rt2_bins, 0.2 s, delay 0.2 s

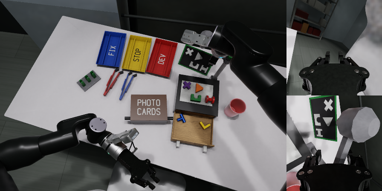R 641 -182 203, 49 -13 -86, 84 -22 51, 56. L 131 -48 167, -44 -90 -1, -80 39 46, 20. Camera 151 -11 855, 36 9 -93, 24 -97 0

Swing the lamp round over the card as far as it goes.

0 113 122 128 127 129 170 42 128 128 128 128 128 128 180
